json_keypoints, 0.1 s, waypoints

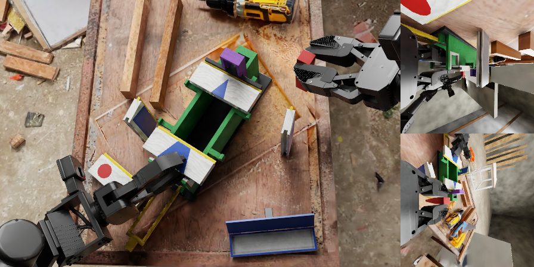R 469 -218 163, 70 57 -42, 63 -77 0, 22. L 395 43 84, 24 -97 0, 0 0 100, 23. Camera 141 -52 849, 36 5 -93, -29 -94 -17
{"right": {"points": [385.0, -287.0, 214.3, 455.9, -202.0, 163.4, 482.4, -234.4, 163.5]}, "left": {"points": [366.7, 159.7, 84.6, 395.5, 43.1, 105.9, 395.4, 43.2, 62.8]}}

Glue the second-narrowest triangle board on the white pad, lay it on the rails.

{"right": {"points": [385.1, -286.9, 214.3, 461.1, -208.3, 163.3, 477.4, -228.1, 163.4]}, "left": {"points": [365.7, 160.0, 85.9, 395.0, 43.4, 108.1, 394.5, 43.6, 62.1]}}
